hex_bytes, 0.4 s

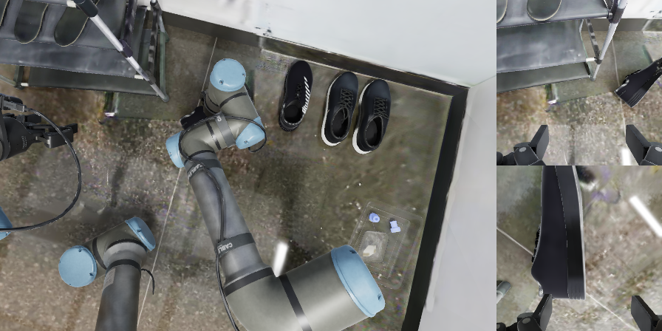R -115 913 228, -21 97 -12, 47 0 -88, 87. L -442 657 166, 15 88 44, 96 -3 -27, 88. Camera 1079, 0 100 10, 100 0 0

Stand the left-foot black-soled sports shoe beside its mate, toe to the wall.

8CB7778117DE922818014800800800800800800000
